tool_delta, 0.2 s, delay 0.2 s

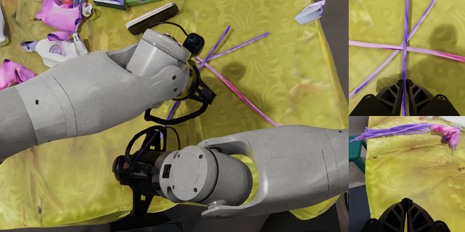R -199 784 91, -73 67 13, 17 0 99, 0. L -74 834 271, 15 97 22, 83 0 -56, 3. Camera 847, -12 96 24, 99 12 0

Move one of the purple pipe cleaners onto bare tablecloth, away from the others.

R502499501500500500500 L492495492501500497497
